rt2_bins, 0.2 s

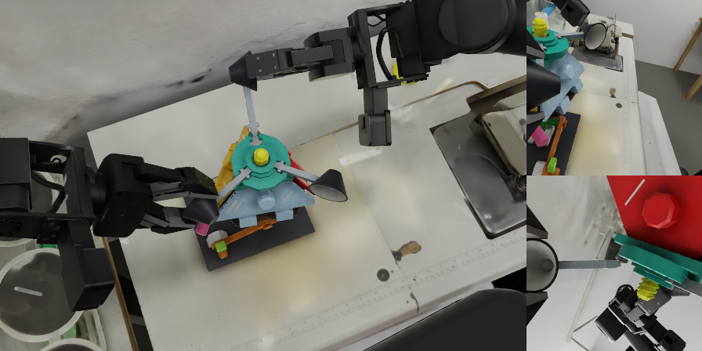R 458 -72 288, 20 98 3, -46 6 89, 51. L 335 56 243, -21 -76 -61, -20 64 -74, 51. Camera 148 47 799, 32 -14 -94, -39 -92 0

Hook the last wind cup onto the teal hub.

0 127 128 127 128 128 128 230 128 128 128 128 128 128 230
